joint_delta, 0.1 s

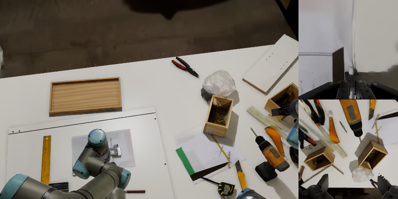R joints 44 -126 110 -96 -70 -41, 376 -470 417, 49 -2 -87, 2 100 -1, 88. L joints 57 -83 130 -137 -90 -123, 426 279 33, 0 0 -100, -100 0 0, 8. Camera -317 191 1654, 56 -9 -82, -17 -99 0

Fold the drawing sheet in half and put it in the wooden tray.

L502493492515500500492
